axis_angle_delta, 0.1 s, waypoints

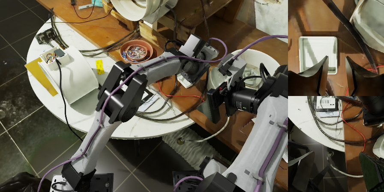R 194 -206 210, 66 56 -51, 65 -76 0, 87. L 407 -234 48, 36 -60 -71, -85 -53 1, 32. Camera -118 5 697, 56 -2 -83, -3 -100 0

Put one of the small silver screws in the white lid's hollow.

right position: -0.1 0.0 0.0; rotation: 0.64 -0.69 -0.34 0.3; gripper: 8.7
left position: -1.8 4.7 4.4; rotation: 0.68 0.55 0.49 6.1; gripper: 3.2
